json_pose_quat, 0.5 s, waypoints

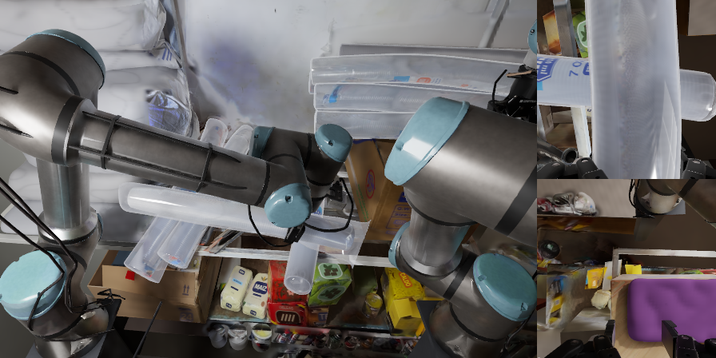R 307 -567 348, 0 0 -100, 4 100 0, 51. L 209 -57 132, 10 25 -96, -99 14 -6, 69. Camera -344 -12 771, 76 1 -65, 1 -100 -1
{"right": {"position": [0.307, -0.567, 0.348], "rotation": [0.002, 0.019, 1.000, -0.001], "gripper": 0.051}, "left": {"position": [0.209, -0.057, 0.132], "rotation": [0.119, -0.655, 0.744, 0.061], "gripper": 0.069}}

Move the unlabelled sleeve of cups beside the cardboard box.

{"right": {"rotation": [0.001, 0.021, 1.000, -0.002]}, "left": {"position": [0.202, -0.056, 0.151], "rotation": [0.127, -0.650, 0.746, 0.066], "gripper": 0.029}}
